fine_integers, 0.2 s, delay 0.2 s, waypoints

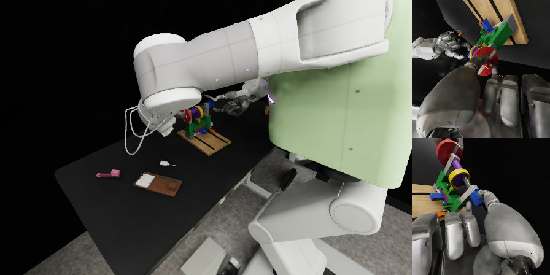R 459 -76 155, 68 73 -2, 2 1 100, 32, tips -47 -76 198, -44 -115 198, -24 -79 96, -4 -83 91, 16 -88 80. L 508 102 149, -7 -69 -72, 99 -10 0, 19, tips -42 80 195, -42 108 195, -25 76 99, -5 79 94, 14 82 85. Camera -67 610 564, 53 -62 -57, -76 -65 0
45850,-7623,15542,7167,18080,17696,3181,-4706,-7558,19759,-4434,-11539,19816,-2394,-7864,9607,-429,-8268,9075,1627,-8833,7957,50850,10230,14903,18709,16912,-7624,1886,-4191,8043,19462,-4237,10840,19522,-2484,7629,9939,-472,7870,9421,1412,8223,8453

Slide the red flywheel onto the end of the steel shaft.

45263,-7942,15365,7178,18105,17593,3489,-4695,-7578,19753,-4423,-11508,19808,-2394,-7863,9608,-429,-8268,9075,1627,-8833,7957,50820,10294,14893,18734,16943,-7704,0,-4197,8026,19470,-4251,10881,19537,-2485,7630,9937,-477,7877,9412,1412,8223,8452
